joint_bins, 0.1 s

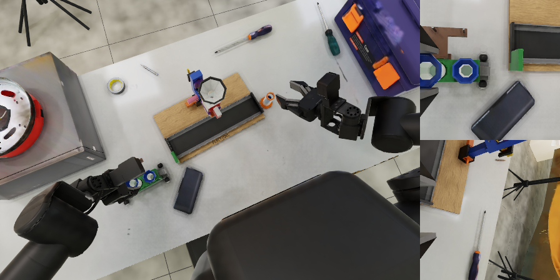R joints 0 -89 58 -126 -61 -18 -26, 341 -275 191, 79 32 -53, 37 -93 0, 55. L joints 13 78 -19 -139 8 51 -46, 253 271 146, 3 -25 -97, -99 -14 0, 40. Camera 158 49 893, 18 -7 -98, -36 -93 0

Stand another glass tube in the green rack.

128 128 128 128 128 128 128 134 128 128 128 129 127 127 128 0
